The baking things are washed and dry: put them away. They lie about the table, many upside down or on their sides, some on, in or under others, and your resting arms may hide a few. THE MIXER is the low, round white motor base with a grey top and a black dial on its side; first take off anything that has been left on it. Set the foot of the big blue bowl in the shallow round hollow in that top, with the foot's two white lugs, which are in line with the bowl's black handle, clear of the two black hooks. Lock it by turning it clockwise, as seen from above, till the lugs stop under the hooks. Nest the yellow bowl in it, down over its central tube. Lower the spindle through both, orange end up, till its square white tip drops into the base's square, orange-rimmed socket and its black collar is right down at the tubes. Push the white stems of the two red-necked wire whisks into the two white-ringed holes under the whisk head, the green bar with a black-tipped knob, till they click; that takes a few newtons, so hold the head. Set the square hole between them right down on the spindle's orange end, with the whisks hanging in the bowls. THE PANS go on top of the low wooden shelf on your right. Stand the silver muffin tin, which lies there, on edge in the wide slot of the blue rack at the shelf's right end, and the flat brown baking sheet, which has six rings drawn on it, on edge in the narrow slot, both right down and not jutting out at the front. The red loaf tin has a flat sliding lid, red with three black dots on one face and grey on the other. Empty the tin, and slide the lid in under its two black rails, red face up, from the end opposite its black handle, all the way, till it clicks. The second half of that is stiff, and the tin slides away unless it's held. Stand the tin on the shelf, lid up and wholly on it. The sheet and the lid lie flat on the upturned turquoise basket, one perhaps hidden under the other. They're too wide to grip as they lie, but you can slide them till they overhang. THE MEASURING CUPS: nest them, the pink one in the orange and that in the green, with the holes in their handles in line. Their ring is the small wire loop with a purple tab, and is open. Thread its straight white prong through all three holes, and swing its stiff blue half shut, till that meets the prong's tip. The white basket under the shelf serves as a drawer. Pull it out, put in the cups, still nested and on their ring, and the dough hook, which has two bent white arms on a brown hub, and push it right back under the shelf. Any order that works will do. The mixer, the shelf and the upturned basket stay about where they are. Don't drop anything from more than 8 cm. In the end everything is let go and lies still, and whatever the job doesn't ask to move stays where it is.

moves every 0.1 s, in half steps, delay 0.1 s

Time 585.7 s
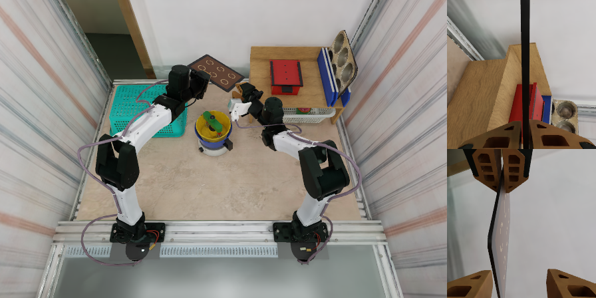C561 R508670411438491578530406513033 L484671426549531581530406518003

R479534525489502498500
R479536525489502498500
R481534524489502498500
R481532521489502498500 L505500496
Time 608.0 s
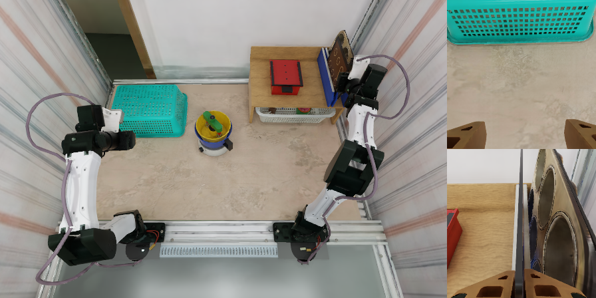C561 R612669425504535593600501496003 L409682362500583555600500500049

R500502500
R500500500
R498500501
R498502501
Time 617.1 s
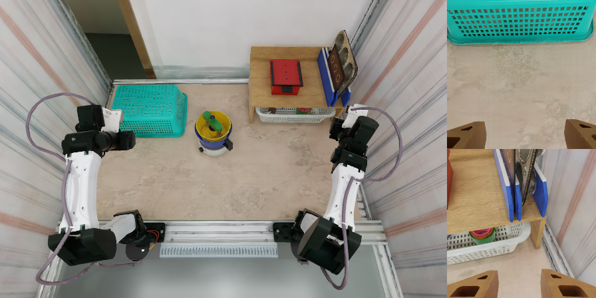C561 R603676377525540588596498473025 L409682362500583555600500500049

R484500505501492504500
R490502503
R494500502
hold
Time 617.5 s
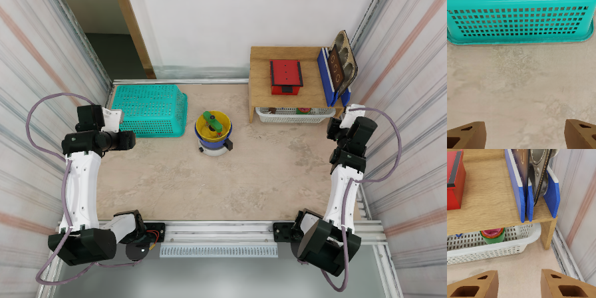C561 R600676378521540589597500477025 L409682362500583555600500500049

hold
hold
hold
hold
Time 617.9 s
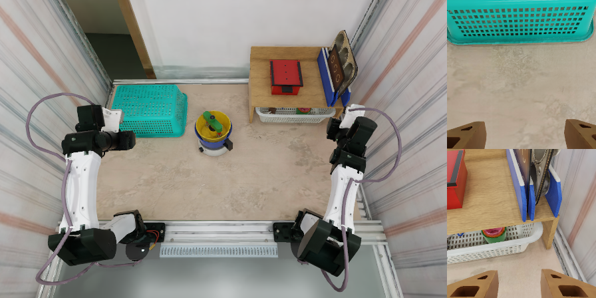C561 R600676378520540589597501478025 L409682362500583555600500500049

hold
hold
hold
hold
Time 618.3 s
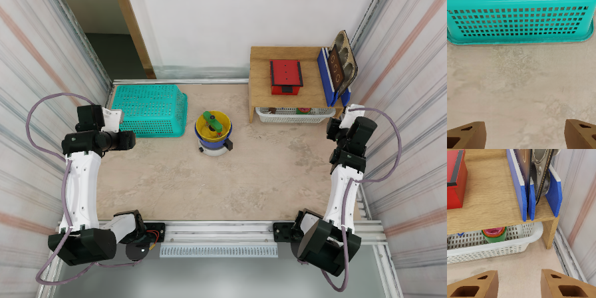C561 R600676378520540589598501478025 L409682362500583555600500500049

hold
hold
hold
hold
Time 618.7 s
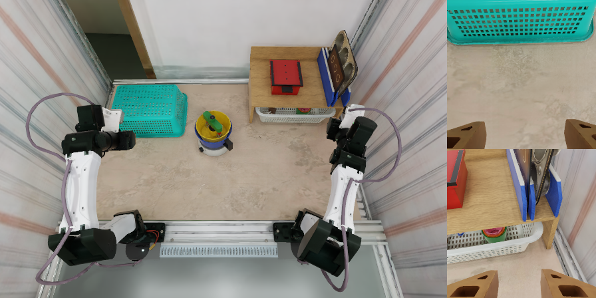C561 R600676378520540589598501478025 L409682362500583555600500500049

done
